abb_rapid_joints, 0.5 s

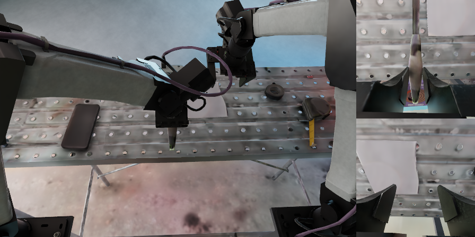R joints 20 122 90 -37 7 19, 427 -184 78, 36 0 -93, 0 -100 0, 87. L joints -58 115 77 -30 -27 -51, 276 -4 80, 56 -4 -83, -3 -100 2, 28. Camera -82 2 598, 58 -4 -81, -4 -100 1
T_ROB_R: MoveAbsJ [20.0,122.2,89.6,-37.4,7.0,18.8], vmax, fine, tool0;
T_ROB_R: g_MoveTo 87.0;
T_ROB_L: MoveAbsJ [-57.6,115.1,76.7,-29.5,-27.1,-51.0], vmax, fine, tool0;
T_ROB_L: g_MoveTo 28.2;

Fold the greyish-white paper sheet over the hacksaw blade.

T_ROB_R: MoveAbsJ [20.0,123.6,88.3,-34.8,6.2,16.8], vmax, fine, tool0;
T_ROB_R: g_MoveTo 61.3;
T_ROB_L: MoveAbsJ [-64.5,129.1,97.2,-42.8,-30.9,-60.9], vmax, fine, tool0;
T_ROB_L: g_MoveTo 0.0;
